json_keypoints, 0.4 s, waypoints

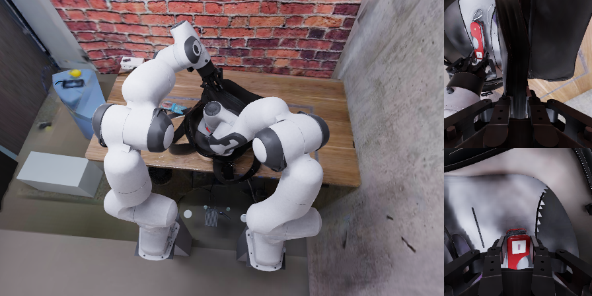R 461 11 94, 20 -8 -98, -77 61 -20, 31. L 573 27 329, -15 -49 -86, 79 -58 20, 14. Camera -196 -33 1206, 47 2 -88, 8 -100 2
{"right": {"points": [437.2, 20.7, 211.3, 480.3, -4.7, 99.2, 441.2, 26.5, 88.8]}, "left": {"points": [590.4, 85.7, 432.0, 586.1, 17.0, 332.3, 559.5, 36.5, 325.8]}}

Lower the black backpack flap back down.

{"right": {"points": [443.5, 23.9, 189.8, 474.1, 10.4, 74.1, 458.7, 22.7, 70.3]}, "left": {"points": [590.6, 85.6, 429.5, 580.7, 19.9, 329.0, 564.9, 31.7, 325.0]}}
